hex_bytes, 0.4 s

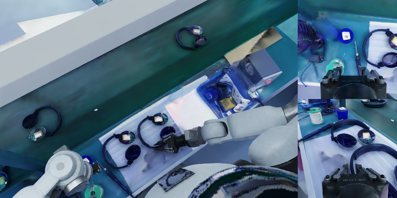R 31 984 162, -77 63 -8, -10 1 99, 19. L -216 858 31, -1 100 0, 77 0 64, 44. Camera 1008, 0 92 39, 100 0 0

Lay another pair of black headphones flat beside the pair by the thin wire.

8DDA4558577E80A85AAFF8008008008008008008DA
